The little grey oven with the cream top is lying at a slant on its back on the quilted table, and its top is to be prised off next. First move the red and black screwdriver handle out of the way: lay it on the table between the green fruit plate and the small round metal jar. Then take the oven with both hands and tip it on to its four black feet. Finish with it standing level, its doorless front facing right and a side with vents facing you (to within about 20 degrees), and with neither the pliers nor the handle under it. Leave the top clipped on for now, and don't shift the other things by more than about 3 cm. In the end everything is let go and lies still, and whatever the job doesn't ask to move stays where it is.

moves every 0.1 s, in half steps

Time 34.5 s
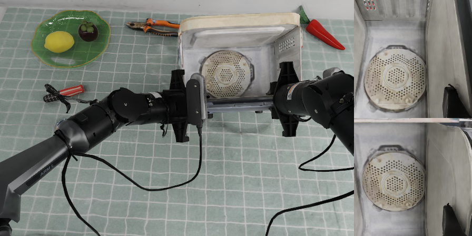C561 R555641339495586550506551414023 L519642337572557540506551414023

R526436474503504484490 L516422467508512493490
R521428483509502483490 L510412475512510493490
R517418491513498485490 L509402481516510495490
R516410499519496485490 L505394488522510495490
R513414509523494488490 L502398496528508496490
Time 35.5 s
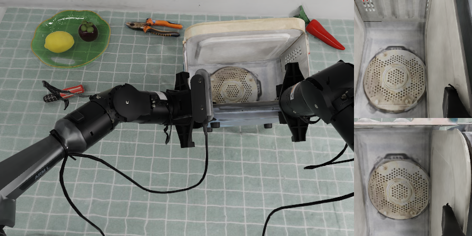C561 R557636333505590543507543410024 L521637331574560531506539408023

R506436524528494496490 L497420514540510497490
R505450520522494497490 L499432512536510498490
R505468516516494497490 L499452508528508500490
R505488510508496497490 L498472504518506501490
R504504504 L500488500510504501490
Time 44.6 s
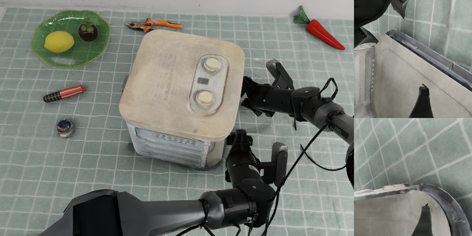C561 R544680369452569554565569469056 L536669324503568573501573432062

R449530457466512538500 L434616496493466512500
R449530457466512538500 L435618494493466510500
R454524463470510534500 L441606494495466508500
R462512474478508527500 L454580495496470502500
R471498486485506521500 L470548498500474496500
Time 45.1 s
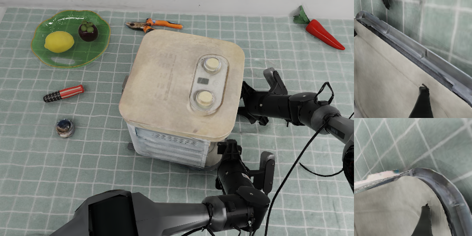C561 R540683365446569548555573459056 L530681323492569572498572430062

R481498491491504513500 L484524499501478490500
R492500495496504506500 L494508500501482486500
L498502500501488488500
L500502500501492490500
L502500498499494492500
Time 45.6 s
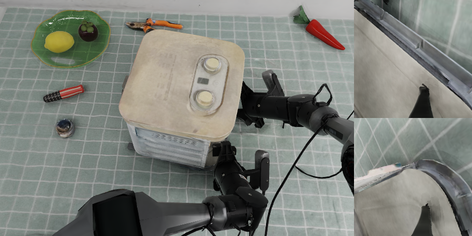C561 R538683364443567548550574455056 L528683323489569571506572431062

hold
hold
hold
R506498498 L504498496
R512496495 L505496492
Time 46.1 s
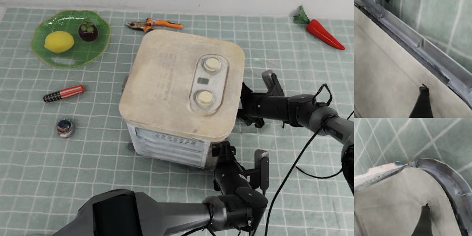C561 R538683363443567547551574456056 L528683323489569571507572431062

R523490488500500500508 L511488479500504500507
R531484484500500500508 L518482467500506500507
R546474475500500500508 L527470448500514500508
R556464470 L532460438498522498500
R558444470 L532440436500532498500
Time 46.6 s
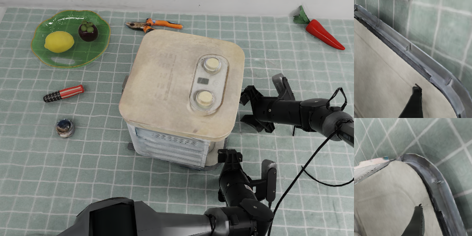C561 R545681358444568547551573455067 L531680316494569572503572431072

R558428470 L530426438500538500500
R552420473 L530422444500540500500
R546418473 L531420450500542500500
R535434480 L523436460500534500500
R525450484 L518452471500526500500
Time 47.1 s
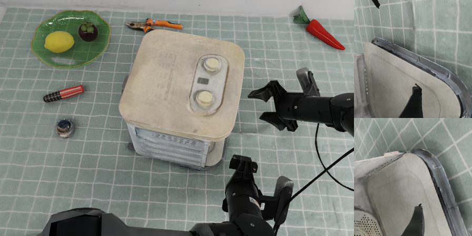C561 R554668353443568547551574456067 L536666307510569571488572432072

R516468493 L513474481500516500500
R510478499 L509486487500510500500
R506482504 L507492490500508500500
R506484506 L505492492500506500500
R504484506 L505492492
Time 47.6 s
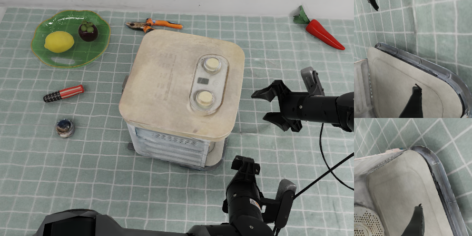C561 R555666352443568546551573455067 L536665306512569571485572432072

R504488506 L505490492
R502492504 L506492494
R500496502 L504496496
hold
hold
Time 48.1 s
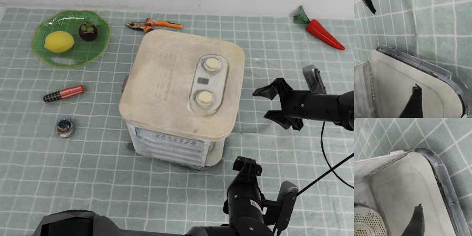C561 R555664352443567547551574456067 L537664305513569571483572433072

hold
hold
hold
hold
hold
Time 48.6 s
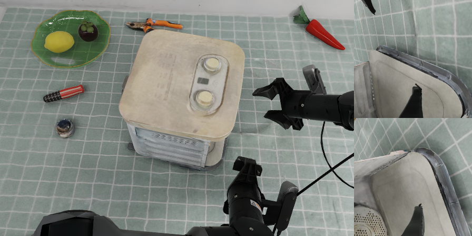C561 R555664352443567547551574456067 L537664305513569571483572433072

hold
hold
hold
hold
hold
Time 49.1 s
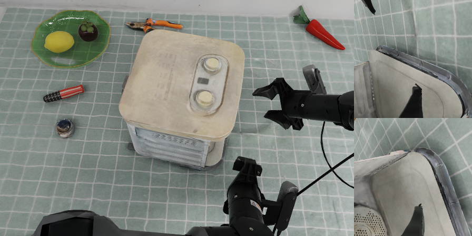C561 R555664352443567547551574456067 L537664305513569571483572433072

done
